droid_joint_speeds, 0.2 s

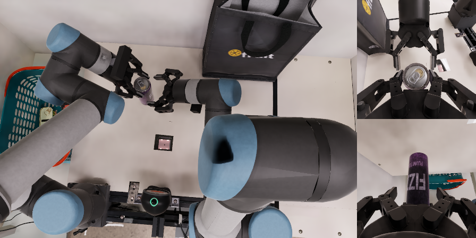R joints -178 -69 141 -180 -35 111, 396 68 166, 14 83 -54, -99 17 -1, 85. L joints -203 -89 130 -141 -127 74, 399 100 203, -10 -61 -79, -99 17 0, 53. Camera 112 -39 1019, 22 2 -98, 7 -100 0

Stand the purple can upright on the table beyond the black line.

[0.11, 0.17, -0.09, -0.23, -0.05, 0.18, 0.00, 0.00, 0.00, 0.00, 0.00, 0.00, 0.00, 0.85]
